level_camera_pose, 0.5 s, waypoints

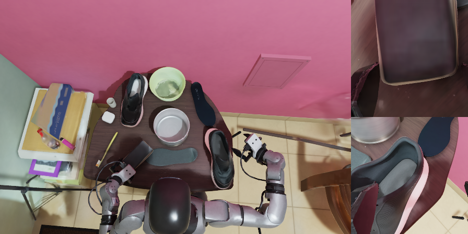R 272 963 219, -58 60 55, 70 1 72, 79. L -231 1089 133, 25 71 66, 62 40 -67, 75. Camera 1140, 0 94 33, 100 0 0
R568741305442560555570501572079 L442772283525571566562540433075

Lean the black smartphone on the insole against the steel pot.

L456767290539551577519577439058
